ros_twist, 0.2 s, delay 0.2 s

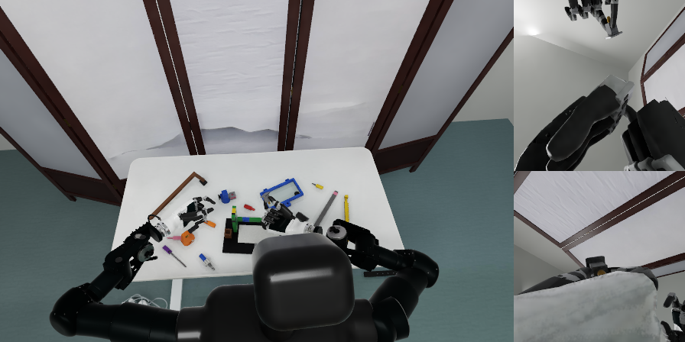R 399 -7 296, 83 41 38, 5 63 -78, 16, tips -18 142 184, -14 177 188, -25 143 149, -46 148 144, -68 151 138. L 385 175 283, 8 -89 44, 93 -9 -35, 24, tips 44 119 189, 45 183 194, 49 130 148, 69 134 140, 89 138 129. Camera -104 41 1182, 57 -2 -82, -4 -100 -1

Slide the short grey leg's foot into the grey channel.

right_twist: {linear: {x: 0.063, y: -0.006, z: 0.122}, angular: {x: -0.40, y: -0.95, z: -0.19}}
right_gripper: {position: 0.000}
right_thumb: {thumb_x: 0.000, thumb_y: 0.000, thumb_z: 0.000}
right_index: {index_x: 0.000, index_y: 0.000, index_z: 0.000}
right_middle: {middle_x: 0.000, middle_y: 0.000, middle_z: 0.000}
right_ring: {ring_x: 0.000, ring_y: 0.000, ring_z: 0.000}
right_little: {little_x: 0.000, little_y: 0.000, little_z: 0.000}
left_twist: {linear: {x: 0.010, y: 0.057, z: -0.036}, angular: {x: 0.06, y: -0.04, z: 0.12}}
left_gripper: {position: 0.030}
left_thumb: {thumb_x: 0.000, thumb_y: 0.000, thumb_z: 0.000}
left_index: {index_x: 0.000, index_y: 0.000, index_z: 0.000}
left_middle: {middle_x: 0.000, middle_y: 0.000, middle_z: 0.000}
left_ring: {ring_x: 0.000, ring_y: 0.000, ring_z: 0.000}
left_little: {little_x: 0.000, little_y: 0.000, little_z: 0.000}
